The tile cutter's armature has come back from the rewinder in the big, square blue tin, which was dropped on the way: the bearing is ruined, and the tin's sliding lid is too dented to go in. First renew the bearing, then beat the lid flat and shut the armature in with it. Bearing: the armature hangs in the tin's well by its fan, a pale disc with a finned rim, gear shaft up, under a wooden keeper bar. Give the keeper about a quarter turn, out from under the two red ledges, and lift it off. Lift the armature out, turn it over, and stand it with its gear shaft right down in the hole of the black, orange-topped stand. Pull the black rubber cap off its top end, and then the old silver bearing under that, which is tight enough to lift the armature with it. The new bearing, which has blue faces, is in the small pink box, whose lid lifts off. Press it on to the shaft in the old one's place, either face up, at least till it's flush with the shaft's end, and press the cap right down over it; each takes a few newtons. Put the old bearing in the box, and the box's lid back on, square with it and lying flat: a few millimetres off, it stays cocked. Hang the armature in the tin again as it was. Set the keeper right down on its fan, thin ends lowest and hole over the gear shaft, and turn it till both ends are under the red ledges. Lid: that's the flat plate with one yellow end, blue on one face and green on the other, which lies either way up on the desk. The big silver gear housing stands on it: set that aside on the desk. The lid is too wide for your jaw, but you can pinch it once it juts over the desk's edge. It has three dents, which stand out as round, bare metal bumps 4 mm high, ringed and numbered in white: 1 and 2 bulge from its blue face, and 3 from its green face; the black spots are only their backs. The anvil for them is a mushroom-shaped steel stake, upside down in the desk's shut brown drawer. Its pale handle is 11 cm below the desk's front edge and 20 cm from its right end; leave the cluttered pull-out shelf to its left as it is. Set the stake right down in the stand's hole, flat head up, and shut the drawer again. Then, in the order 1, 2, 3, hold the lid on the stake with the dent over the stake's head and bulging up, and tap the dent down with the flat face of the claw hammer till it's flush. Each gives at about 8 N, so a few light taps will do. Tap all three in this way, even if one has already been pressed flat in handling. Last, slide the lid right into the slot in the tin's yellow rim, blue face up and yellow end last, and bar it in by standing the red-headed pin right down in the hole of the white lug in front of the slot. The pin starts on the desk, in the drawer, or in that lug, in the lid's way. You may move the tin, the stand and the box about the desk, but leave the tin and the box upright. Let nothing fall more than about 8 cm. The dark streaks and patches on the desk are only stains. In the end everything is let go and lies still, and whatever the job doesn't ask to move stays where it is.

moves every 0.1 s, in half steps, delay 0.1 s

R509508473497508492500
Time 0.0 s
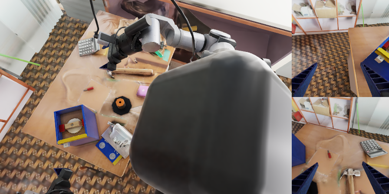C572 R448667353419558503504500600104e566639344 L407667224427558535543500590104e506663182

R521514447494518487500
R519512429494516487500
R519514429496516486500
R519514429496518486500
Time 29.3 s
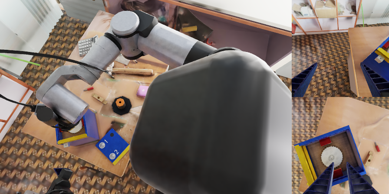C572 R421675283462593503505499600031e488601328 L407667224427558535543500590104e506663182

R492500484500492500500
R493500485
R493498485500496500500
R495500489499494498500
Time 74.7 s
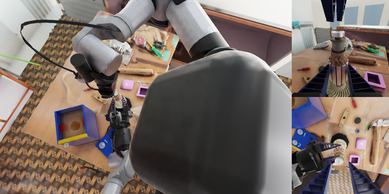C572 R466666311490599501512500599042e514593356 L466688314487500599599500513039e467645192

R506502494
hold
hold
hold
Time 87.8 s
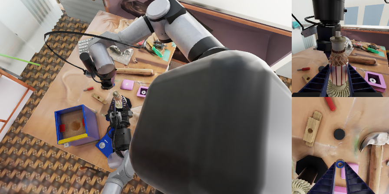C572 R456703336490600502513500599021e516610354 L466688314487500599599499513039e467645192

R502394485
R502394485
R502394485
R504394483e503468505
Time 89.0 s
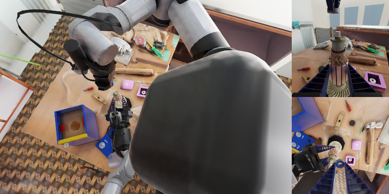C572 R464663315489599501513500599021e515593357 L466688314487500599599499513039e467645192

R508504483e493486497
R507508489
R509512487
R508512486
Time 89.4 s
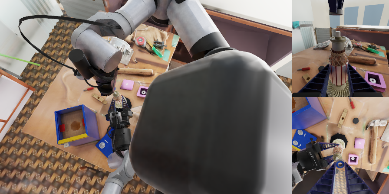C572 R466664312489599501513500599021e514593356 L466688314487500599599499513039e467645192

R505510492
R502512496
R502516499
R502518499
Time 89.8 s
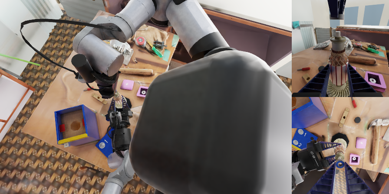C572 R466666311489599501513500599021e514593356 L466688314487500599599499513039e467645192

R503516501e499496498
R503512501e499494498
R501506502
hold
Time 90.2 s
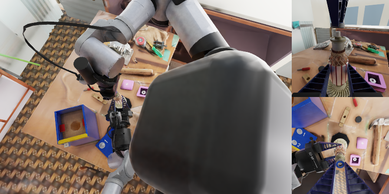C572 R467668311490599501513500599021e514593356 L466688314487500599599499513039e467645192

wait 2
R500506500
R500512500
R500512500
R502510499
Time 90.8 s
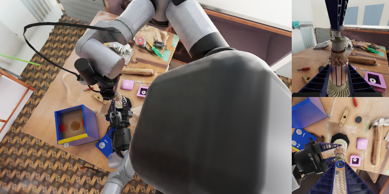C572 R466669311489599502513500599021e514594356 L466688314487500599599499513039e467645192

R500510500
R501512502
R501514502
R501514502
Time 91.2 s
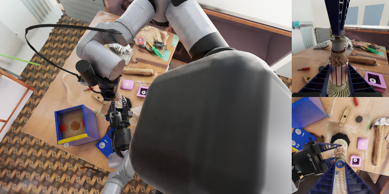C572 R466671310489599501512500599021e514595356 L466688314487500599599499513039e467645192

R500516500
R500512500
R501508502
R501508502
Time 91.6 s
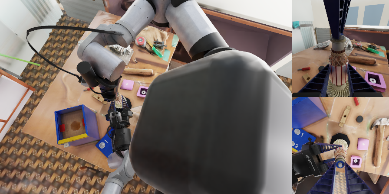C572 R466672310489599502512500599021e514595356 L466688314487500599599499513039e467645192

R501506502
R501506502
R500508500
R500508500
R501506502
R501506502
R501508502
R501508502
R501506502
R501506502
R501508502
R501508502499500498528
R501506502499500498528
R503508501502500499522
R500502500
hold
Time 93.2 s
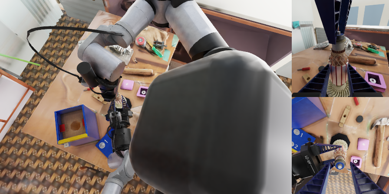C572 R466673310490599502512500599048e514595355 L466688314487500599599499513039e467645192

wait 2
R498478504
R494458506
R470472528
R453496546
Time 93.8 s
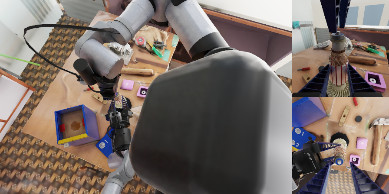C572 R464668313490599502511499599048e513594355 L466688314487500599599499513039e467645192

R454506550
R455514549
R455522549
R454524550
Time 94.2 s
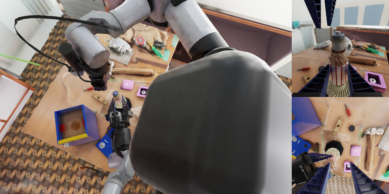C572 R454671323489599502511499599048e512595355 L466688314487500599599499513039e467645192

R459536544
R468550539
R475550532
R482556523
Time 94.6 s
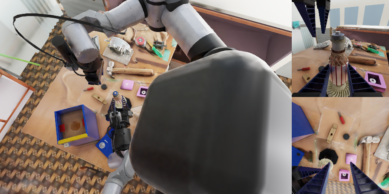C572 R447679331490599502512500599048e510599353 L466688314487500599599499513039e467645192

R486564518
R490572518
R493546511
R495548510e495534489
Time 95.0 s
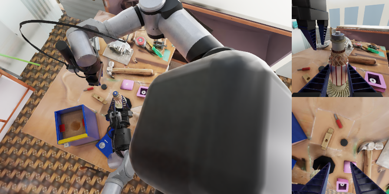C572 R444692334490599502512499599048e507607350 L466688314487500599599499513039e467645192

R489560512e492542484
R492568510
R493546511
R496540509
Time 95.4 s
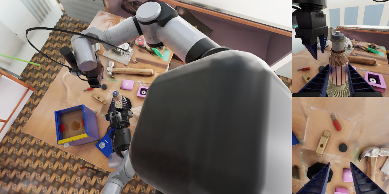C572 R442702336490599502512500599048e506612347 L466688314487500599599499513039e467645192

R495538508
R497536507
R498530508
R499524506
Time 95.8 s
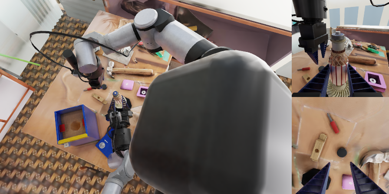C572 R441709337489599502512500599048e504615345 L466688314487500599599499513039e467645192

R499520506
R498516504
R500516504
R499516503
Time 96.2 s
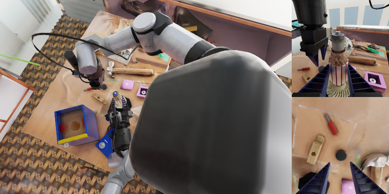C572 R440712338490599502512500599048e503617343 L466688314487500599599499513039e467645192

R499516503
R499512503
R502506503
hold
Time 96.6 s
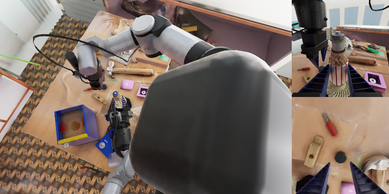C572 R440714338490599502512500599048e503618342 L466688314487500599599499513039e467645192

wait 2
R503516501
R503530501
R504532500
R503524501
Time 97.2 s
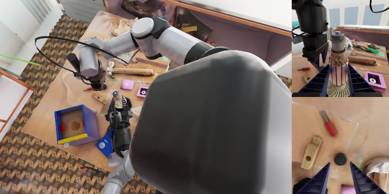C572 R440718338490599502512500599048e503620340 L466688314487500599599499513039e467645192

R501520502
R501520502
R501514502
R501506502
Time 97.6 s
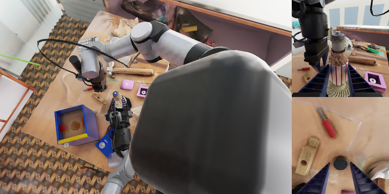C572 R440722338490599502512500599048e502622339 L466688314487500599599499513039e467645192

R501500502500502500460
R500500500500500500460
R500500500500500500467
R500500500500500500471
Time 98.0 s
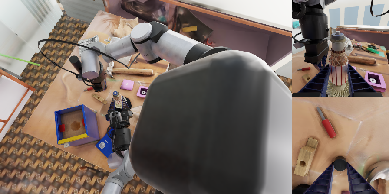C572 R440722338490599502512500599030e502622339 L466688314487500599599499513039e467645192

R500500500500500500471
R500500500500500500471
R500478500
R500458500
R496468500
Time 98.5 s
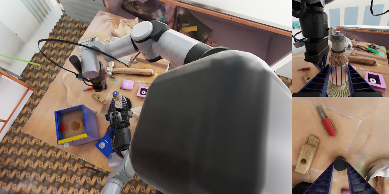C572 R441718339490600502512499599030e503621340 L466688314487500599599499513039e467645192

R495488496
R500498496
hold
hold
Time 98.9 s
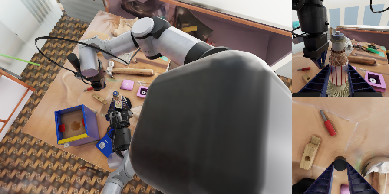C572 R441717339490599502512499599030e504618342 L466688314487500599599499513039e467645192

hold
R506452491
R512404485
R507380481
R511382476
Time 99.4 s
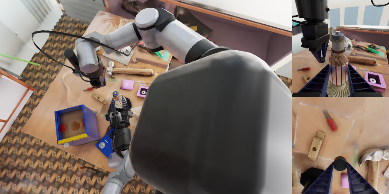C572 R443702337491600502513499599031e506612347 L466688314487500599599499513039e467645192

R512384478
R511384479
R515386474e512460516
R518390472e512462511
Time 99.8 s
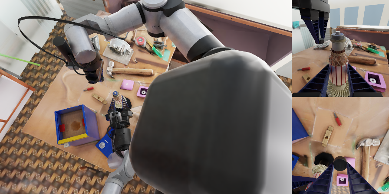C572 R447678333491600502513499599031e510601352 L466688314487500599599499513039e467645192

R528414461
R536434456
R545466448
R544488446
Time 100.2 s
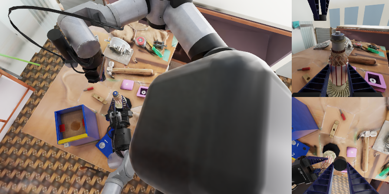C572 R454664324490599502513499599031e512596355 L466688314487500599599499513039e467645192

R541500456
R540504458
R538508459e505486504
R534510464e504486502
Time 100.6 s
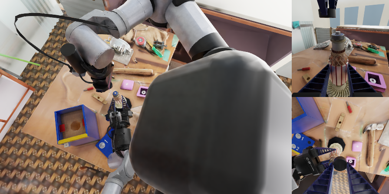C572 R463665314490599501513500599031e514595356 L466688314487500599599499513039e467645192

R526506477
R515514486
R508522490
R508518495
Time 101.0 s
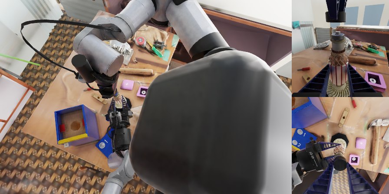C572 R466667311489599502513499599031e514594356 L466688314487500599599499513039e467645192

R505514497
R500512500
R502514499
R501514497
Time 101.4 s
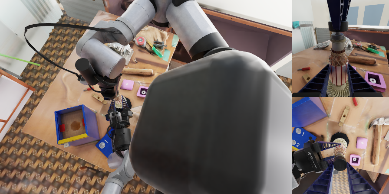C572 R467669311489599502512499599031e514595356 L466688314487500599599499513039e467645192

R500514500
R500514500
R500516500
R502512499
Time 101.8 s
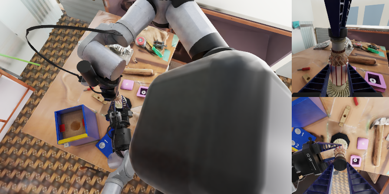C572 R467672310489599502512500599031e514596356 L466688314487500599599499513039e467645192

R501506502
hold
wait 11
R501504502499502498519
R501504502499502498519
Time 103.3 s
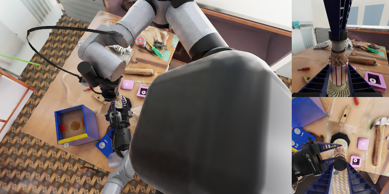C572 R467672310490599501513500599033e514597356 L466688314487500599599499513039e467645192

R500502500500500500515
hold
hold
hold
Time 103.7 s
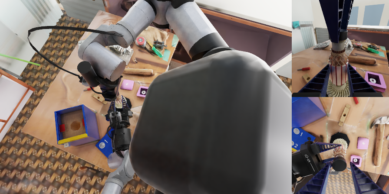C572 R467673311490599502513500599048e514596356 L466688314487500599599499513039e467645192

hold
R502478503500500500528
R503458508500500500528
R503472536501502502515
R509498560
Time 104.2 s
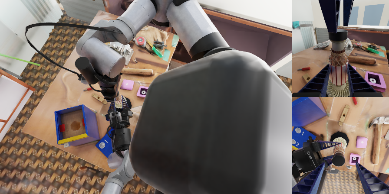C572 R467668313489599502512500599075e517594357 L466688314487500599599499513039e467645192

R515510566
R516514563499504498500
R515520566
R517524569
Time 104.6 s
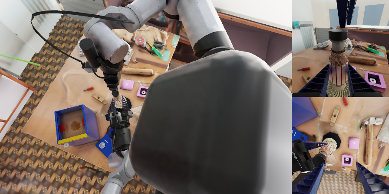C572 R470670326489599501513501599076e526592361 L466688314487500599599500513039e467645192

R518540559501506497500
R511550547
R513548536
R510552527501504497500
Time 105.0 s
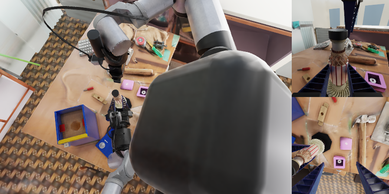C572 R472679336490599501515500599076e531594363 L466688314487500599599500513039e467645192

R506564517
R508574514
R508546509
R507544507e501532497
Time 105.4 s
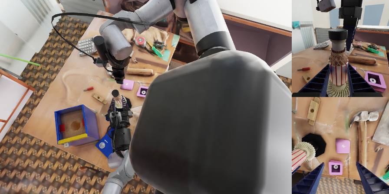C572 R473691339491600501516500599076e531599362 L466688314487500599599500513039e467645192

R501560509e497544495
R506570506498504497500
R504546507
R504540507
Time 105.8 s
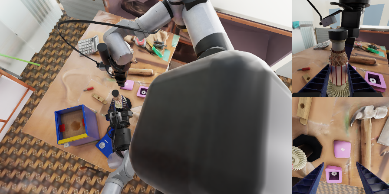C572 R473703340491600501517500599076e531606361 L466688314487500599599500513039e467645192

R503538508
R506536506
R503530505
R502524503
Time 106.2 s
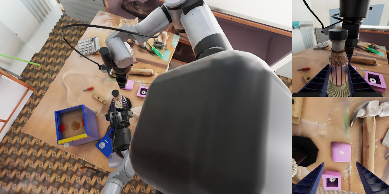C572 R473709341491600501517500599076e530609360 L466688314487500599599500513039e467645192

R505520504
R503516505
R504516502
R502514503
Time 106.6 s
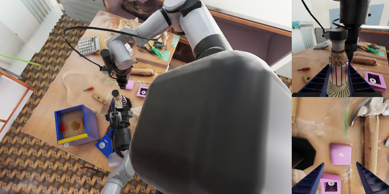C572 R473712342491600501517500599076e530611360 L466688314487500599599500513039e467645192

R504516502
R502512503
R504506502
R502502503
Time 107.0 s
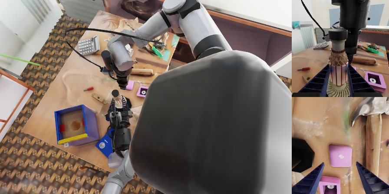C572 R473714342491600501517500599076e529613359 L466688314487500599599500513039e467645192

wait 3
R503516501502502499500
R503530498
R504530495
R503522501
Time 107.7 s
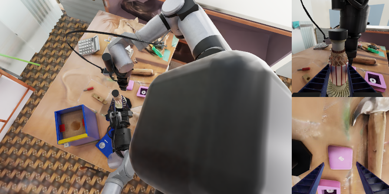C572 R474718342492600502518500598076e529615359 L466688314487500599599500513039e467645192

R501520502 L500494500
R500522500 L500486500
R500514500 L501480502
R502504499 L502476503
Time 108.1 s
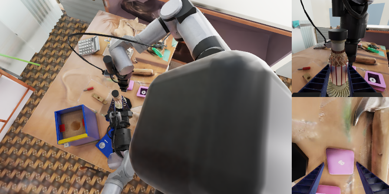C572 R474722342492600502518500598076e528617358 L466687314487501599599500513039e467644191

R500500500500502500460 L502476503
R500500500500502500460 L499474503
R500458500500502500460 L500452504
R500418500500500500460 L500430504
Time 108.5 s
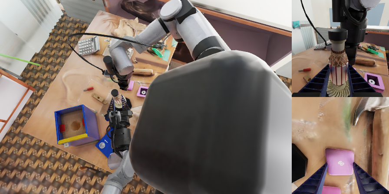C572 R475720342493600502519499598059e529615358 L466683314487502599599499513039e466643189

R491438501499498503460 L502444503
R493480497499500503460 L503472505
L502492503
L499494503
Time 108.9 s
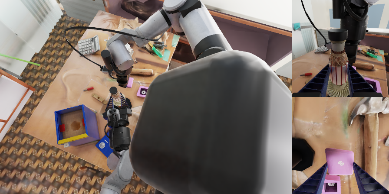C572 R474712342492600502519500598059e530611360 L466677314487501599599499513039e464641187

L499494503
L499492503
L501494502
L501494502
L501496502
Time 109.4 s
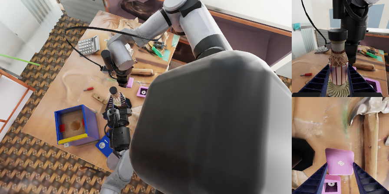C572 R474712342492600502519500598059e530611360 L466677314487501599599499513039e464641187

L501496502
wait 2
L500500500495500545490
L500500500488500590490
L503504501487500600490
L503502501487500600490
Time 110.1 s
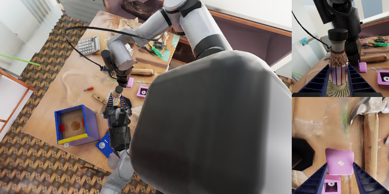C572 R474712342492600502519500598059e530611360 L466676314487500599585551511039e465642188

L502504499487500600490
L499504498486500598490
L502506499485500601490
L502504499487500600490
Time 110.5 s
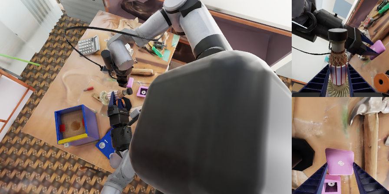C572 R474712342492600502519500598059e530611360 L466675314487500599524597503039e465642189

L502506499487500600490
L500504500485498601490
R525488487 L500504500487498588490
R551476475 L499504498489500577490
